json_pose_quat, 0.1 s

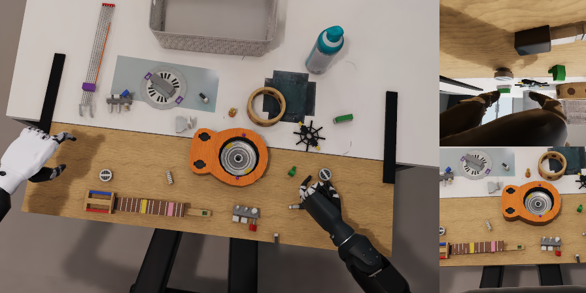R 446 -274 46, 81 -14 -57, 15 99 -3, 40, tips -17 90 168, -16 152 178, -33 104 137, -39 104 115, -53 104 115. L 406 333 175, 5 -52 -85, 91 -33 26, 60, tips 41 96 150, 42 176 145, 50 116 106, 63 116 91, 86 113 82. Camera 297 -33 1038, 20 3 -98, 14 -99 0
{"right": {"position": [0.446, -0.274, 0.046], "rotation": [0.463, 0.058, 0.883, -0.047], "gripper": 0.040, "thumb": [-0.017, 0.090, 0.168], "index": [-0.016, 0.152, 0.178], "middle": [-0.033, 0.104, 0.137], "ring": [-0.039, 0.104, 0.115], "little": [-0.053, 0.104, 0.115]}, "left": {"position": [0.406, 0.333, 0.175], "rotation": [0.242, 0.805, 0.527, -0.125], "gripper": 0.060, "thumb": [0.041, 0.096, 0.150], "index": [0.042, 0.176, 0.145], "middle": [0.050, 0.116, 0.106], "ring": [0.063, 0.116, 0.091], "little": [0.086, 0.113, 0.082]}}

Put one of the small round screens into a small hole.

{"right": {"position": [0.441, -0.285, 0.033], "rotation": [0.474, 0.050, 0.878, -0.033], "gripper": 0.046, "thumb": [-0.017, 0.091, 0.168], "index": [-0.016, 0.151, 0.178]}}
